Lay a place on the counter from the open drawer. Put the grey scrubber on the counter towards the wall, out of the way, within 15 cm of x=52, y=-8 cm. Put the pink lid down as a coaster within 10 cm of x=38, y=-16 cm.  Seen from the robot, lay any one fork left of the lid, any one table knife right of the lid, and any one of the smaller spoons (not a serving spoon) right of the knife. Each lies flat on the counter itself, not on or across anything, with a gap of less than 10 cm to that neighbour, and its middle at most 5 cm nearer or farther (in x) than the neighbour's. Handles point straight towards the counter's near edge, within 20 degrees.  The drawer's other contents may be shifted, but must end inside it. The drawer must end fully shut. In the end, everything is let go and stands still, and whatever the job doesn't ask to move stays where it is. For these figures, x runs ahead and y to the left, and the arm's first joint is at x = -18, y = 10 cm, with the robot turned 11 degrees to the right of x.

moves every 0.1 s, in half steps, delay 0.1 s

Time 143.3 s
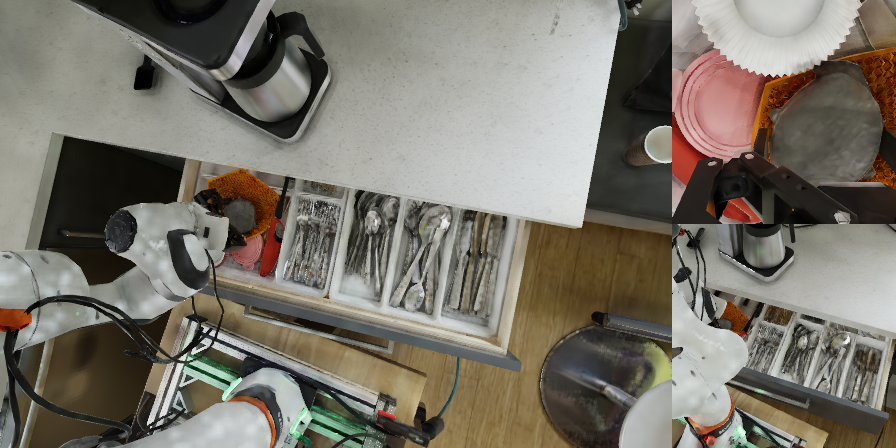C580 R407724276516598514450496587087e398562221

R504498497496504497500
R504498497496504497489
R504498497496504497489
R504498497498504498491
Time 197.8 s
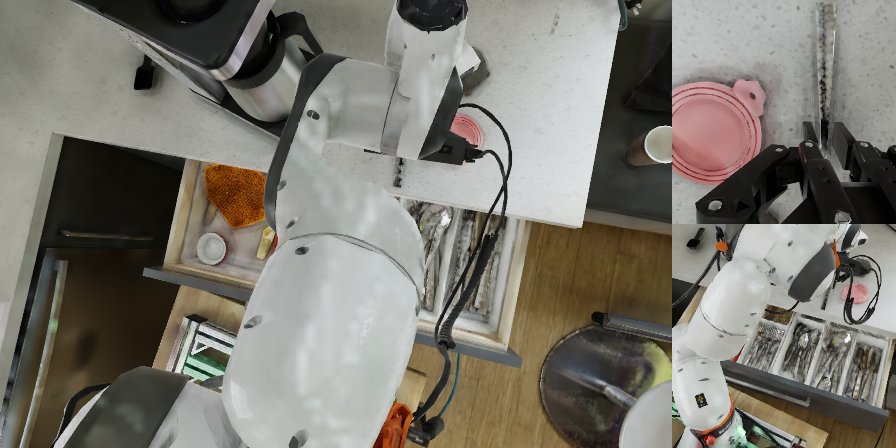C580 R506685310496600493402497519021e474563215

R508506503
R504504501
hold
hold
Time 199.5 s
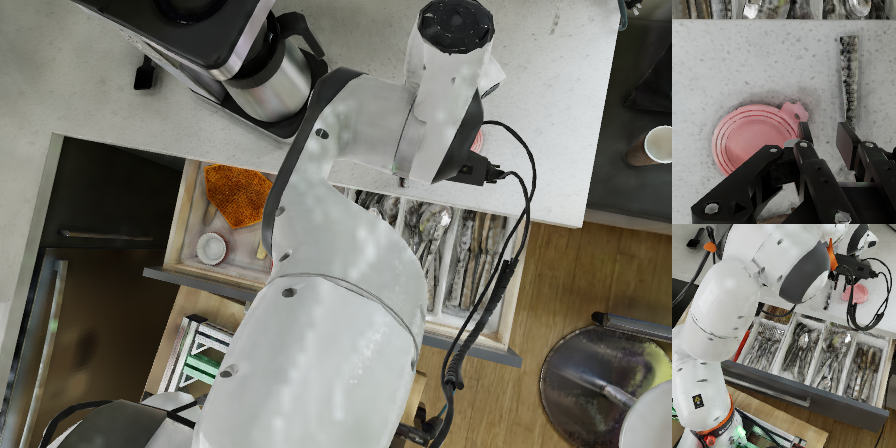C580 R515680300499600495402500522027e471557208

R565492317506498501509
R563494319506498501505
R560508324506496499508
R559524330506496499505
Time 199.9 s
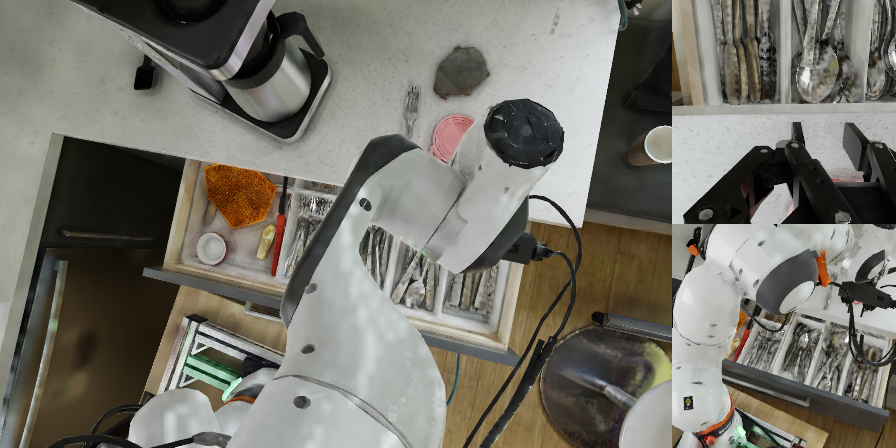C580 R529680275498600498403499523038e468551198

R544564354504496499506
R531596375
R511622415
R499638445504494501500
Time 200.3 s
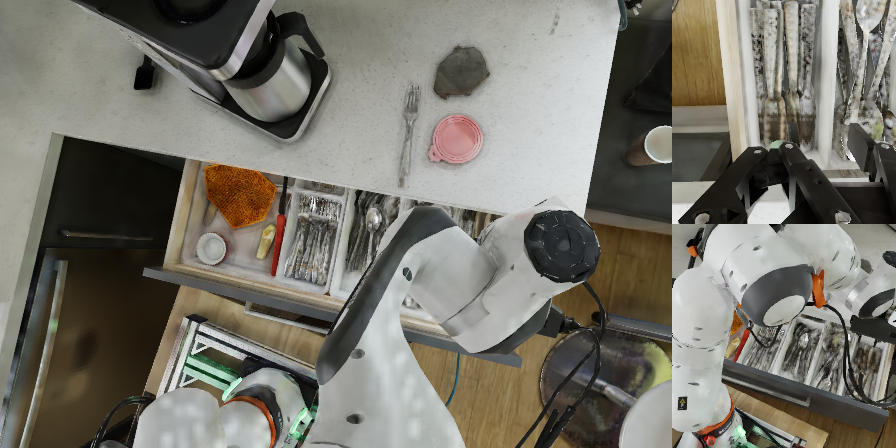C580 R538689253500600499403500524044e469551193

R494630473504494503500
R491616489
R492584499
R497556504
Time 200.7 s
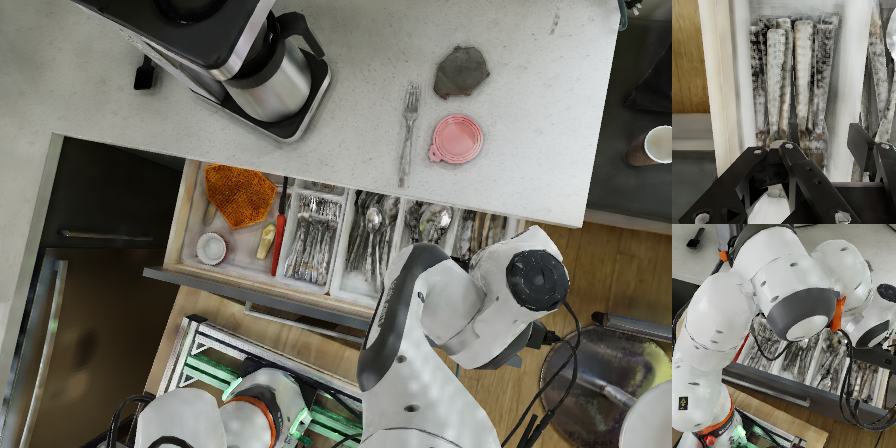C580 R537708246499600500402499521044e479557193

R503526506
R507508505
R508500503
R508498503
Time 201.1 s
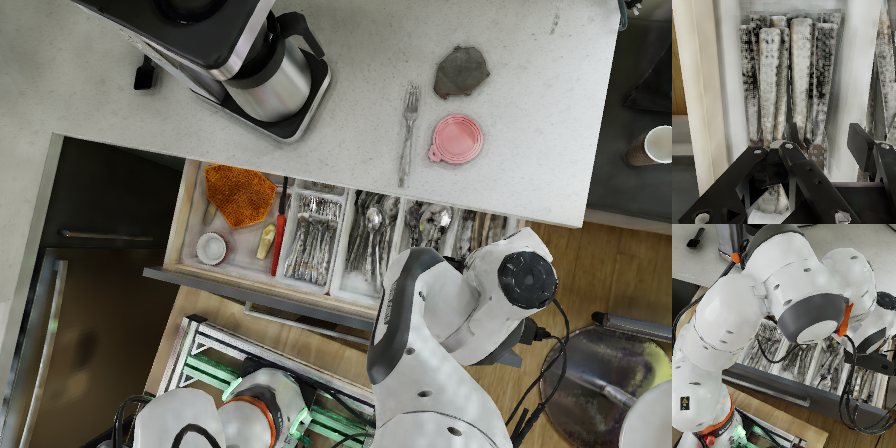C580 R537713246498600501402498521044e483560194

R506500501
R504500501
hold
hold
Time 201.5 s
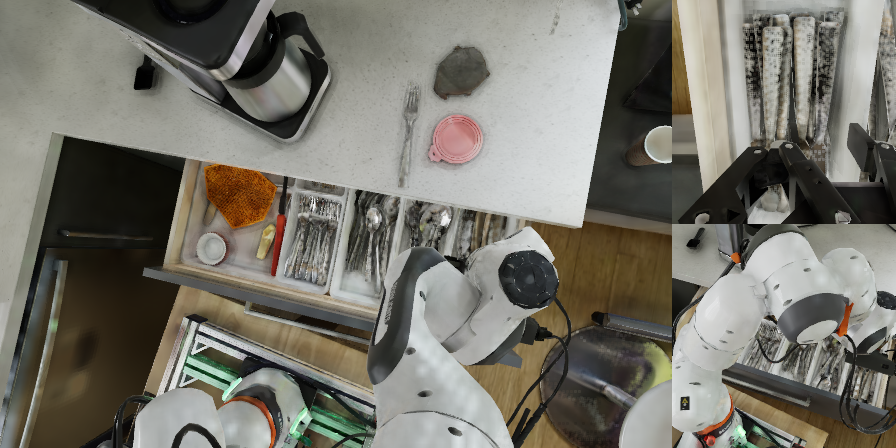C580 R537713247499600501402499521044e483560195

hold
hold
R501512508
R502522514500502500500
R505540525
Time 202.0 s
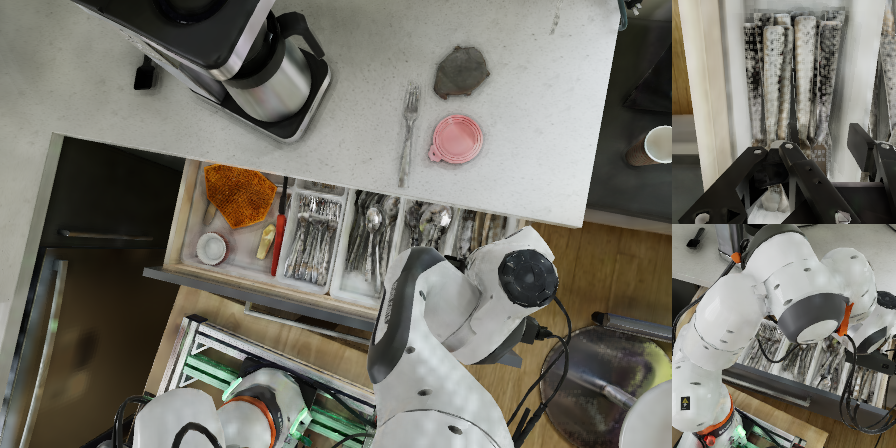C580 R537713247499600500402499521044e484561195

R505552535
R506556529502502500500
R505556521
R507548511
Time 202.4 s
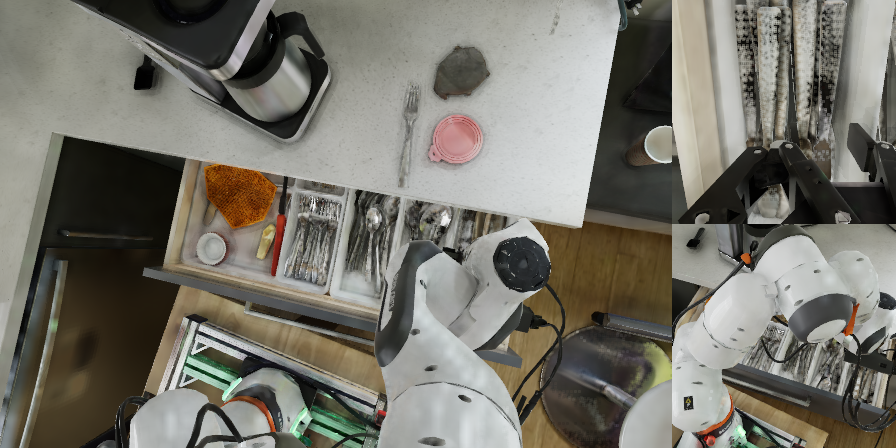C580 R537719250499600500402499522044e487565198

R505538505
R505528505502502502500
R505524505
R503518504
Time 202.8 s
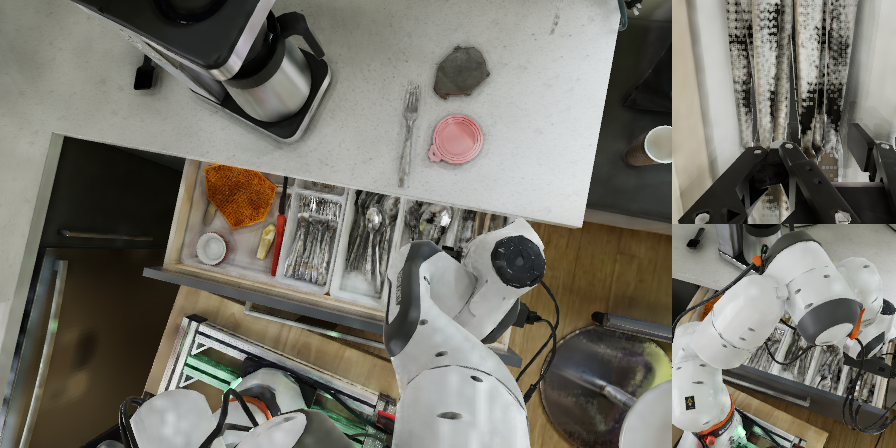C580 R538725251498600500403498523044e490569200

R504518503502500502500
R502512502
R502508502
R500508502
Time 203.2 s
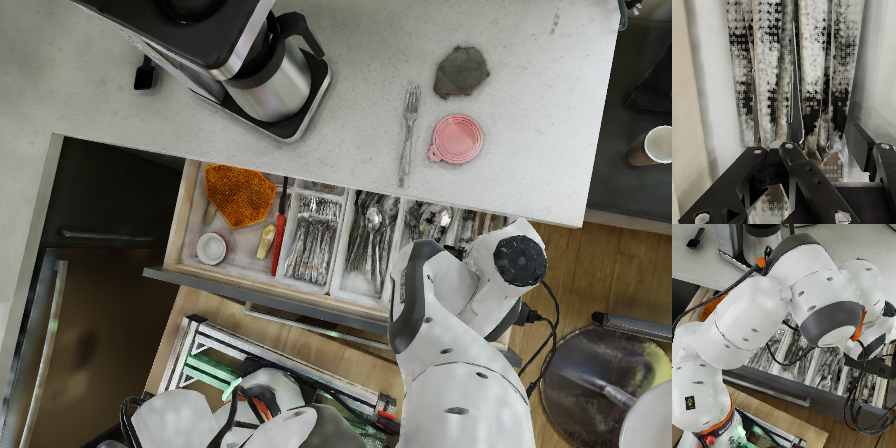C580 R538727251498600500403498523044e492571201

R498508500
R498508500
R498508500
R498508500502500502496
R498508500
R500506500501500504492
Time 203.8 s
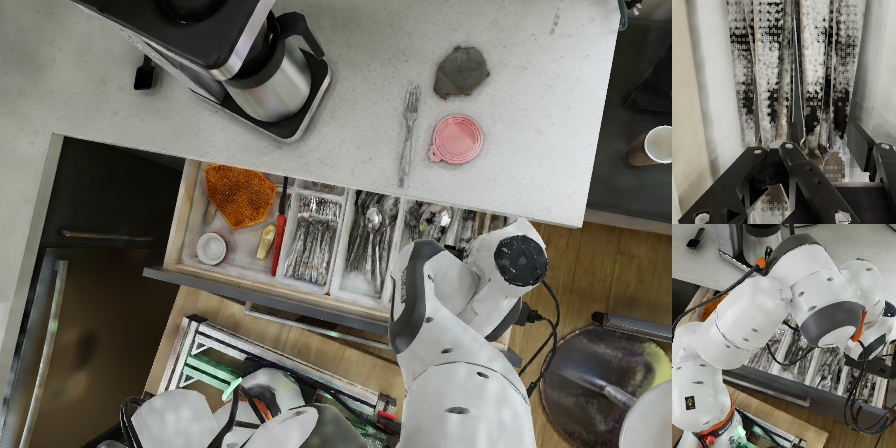C580 R539727251498600501403498523042e492571201

R496508499
R496508499501500504494
R494508499
R494508499
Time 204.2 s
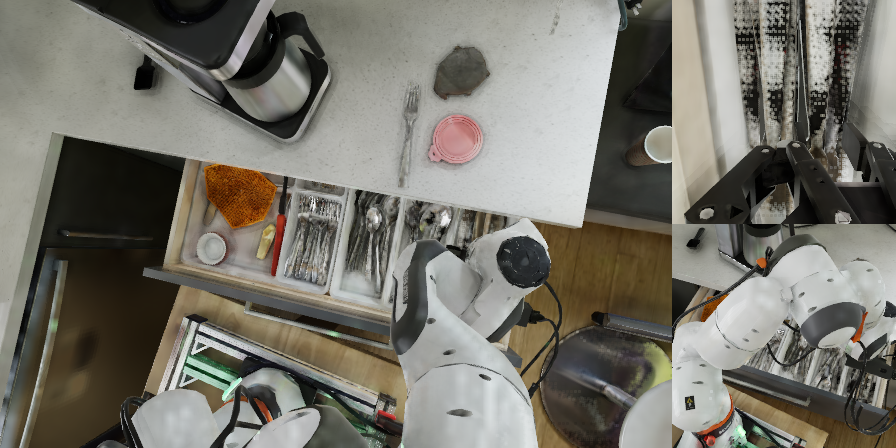C580 R540726251498600501403498524035e492571200

R492508499501498506500
R492508499501498506500
R492508499501498506500
R494508499501498506495
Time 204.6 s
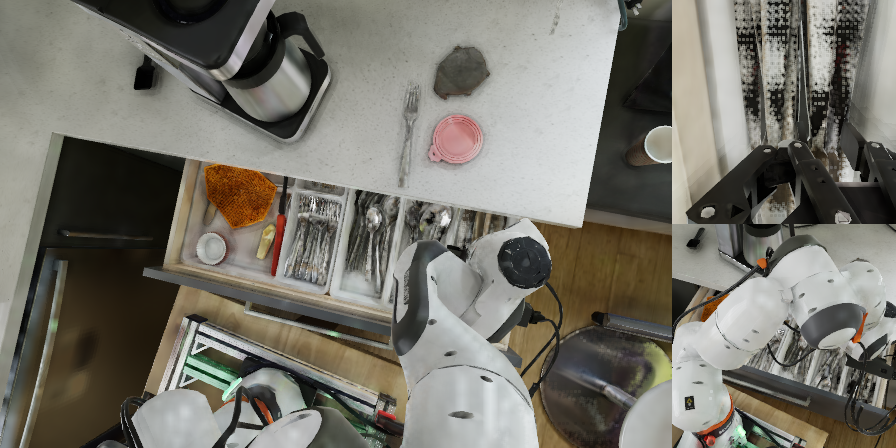C580 R540726251498600501403498523034e492571200

R494508499501500506495
R494508497499500506486
R501504496499500504490
R500500500500500500491
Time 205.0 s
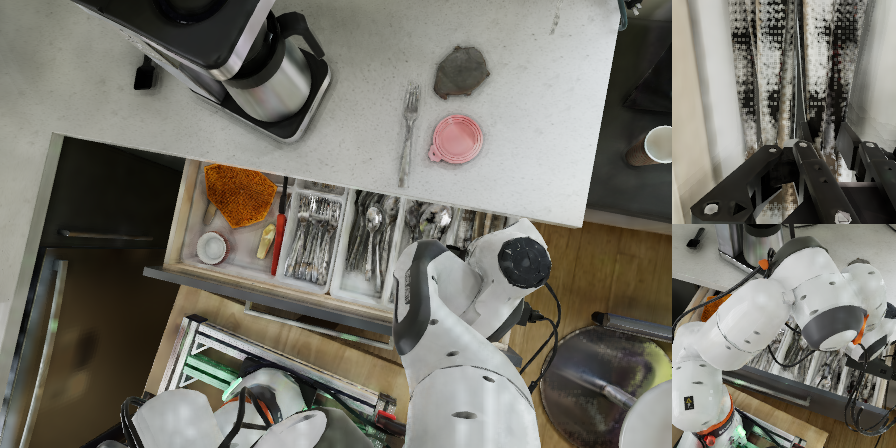C580 R539727252497600502403497523028e493572200

R500500500500500500491
R500500500500500500491
hold
R494498501
R490498501500500502490
R482496502
R475494503499500504490
R469494504501500506490
R463492505501500506490
R461492505501500506490
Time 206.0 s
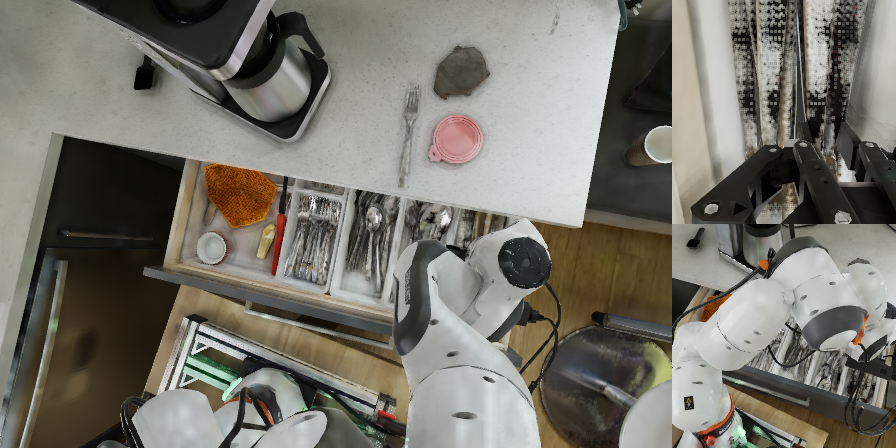C580 R539727252497600502403497523027e493572200

R459492507499500506490
R459494507499500506490
R457494504499500506490
R457494504
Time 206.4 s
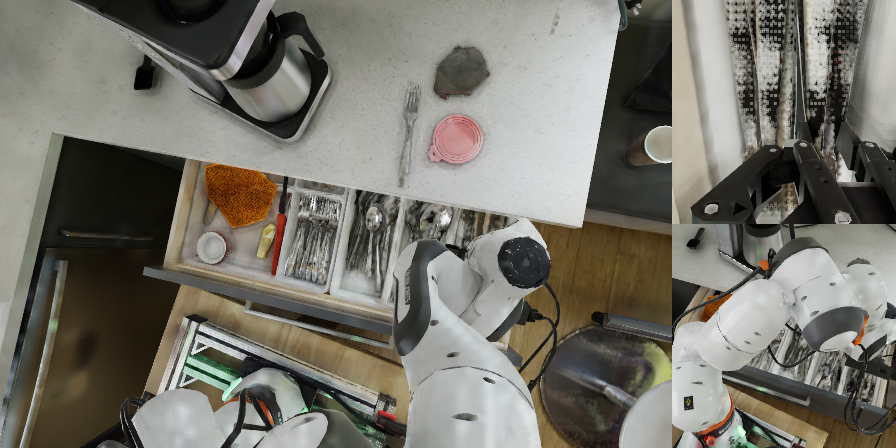C580 R538727252497600502403496523027e493572200

R455494502
R457494502
R457494502
R458494500
R458494500
R458494500
R458494500
R462494499
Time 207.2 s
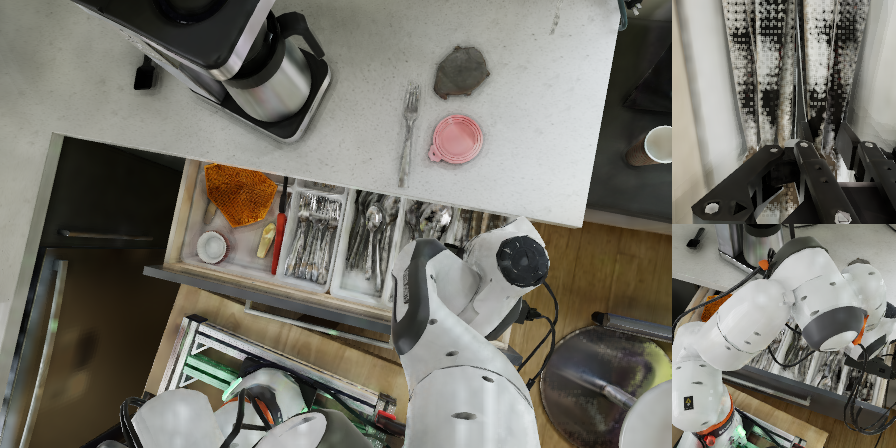C580 R537727253496600502403496523026e493572200

R466494497
R468494498
R468494498
R468494498
R468494498
R468494498
R468494498
R468494498
R468494498
R468494498
R472494496
R474496497
R480498497498500502514
R486500496
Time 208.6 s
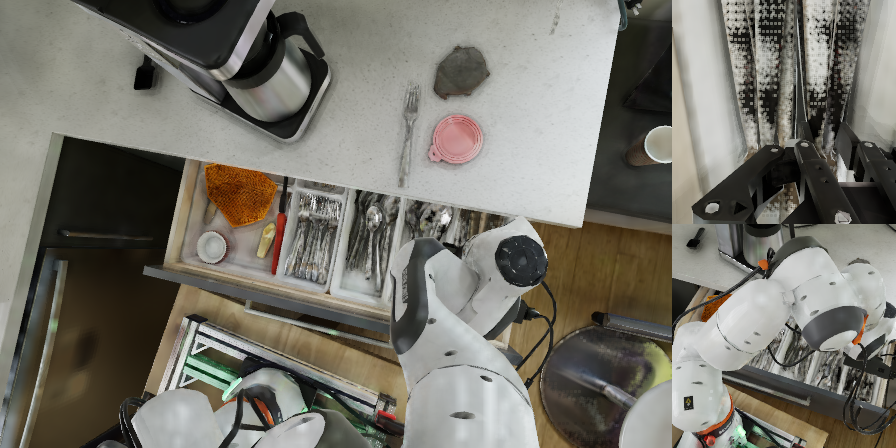C580 R537727253496600503403495523026e493571200

R490502497
R497504496498500500494
R497506496498500500491
R499504496498500500495
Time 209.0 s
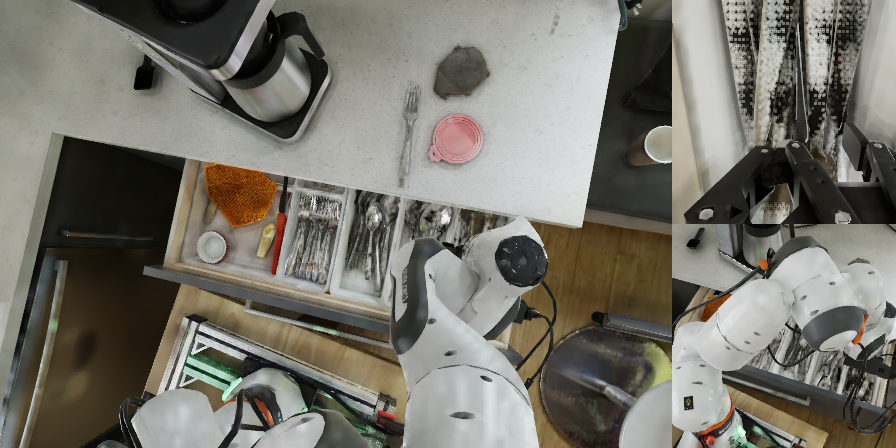C580 R537727253496600503403496523033e493571200

R499504496496500499505
R501504496
R503504494496500499505
R503504494
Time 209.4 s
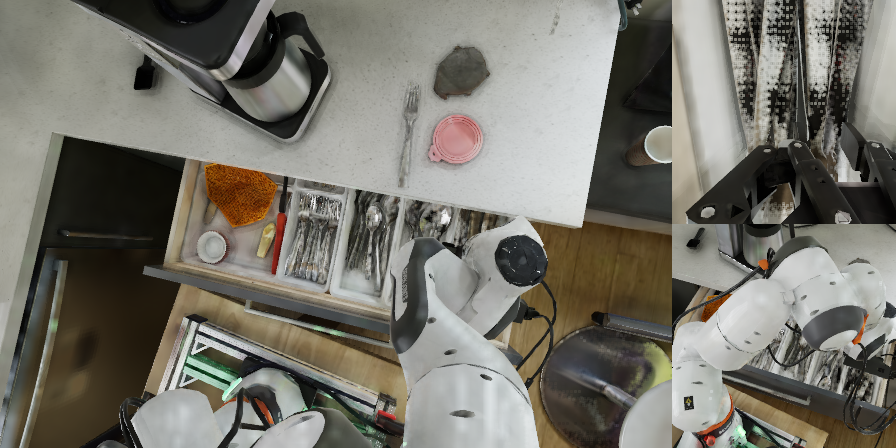C580 R537727253496600502403496523034e493572200

R505504495496500499505
R503504494
R505504495496500499505
R503504494
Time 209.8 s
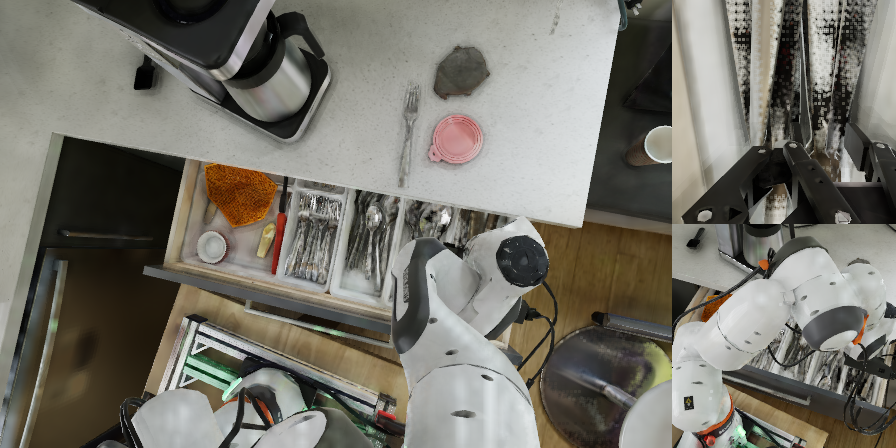C580 R538727253496600502403496523040e493572200

R505504495496498499505
R503504494
R505504495496498497505
R503504496
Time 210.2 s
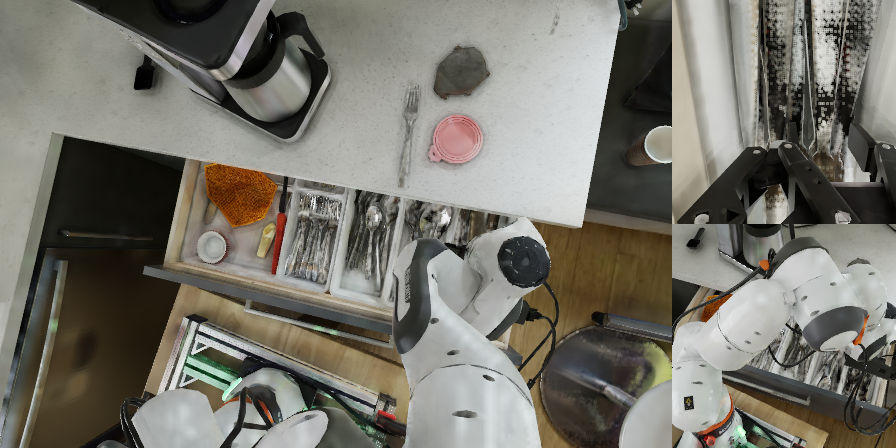C580 R538728253497600502403496524046e493572200

R503504496
R503504496
R503504496
R505504495
R505504495496498497505
R505504495496498497505
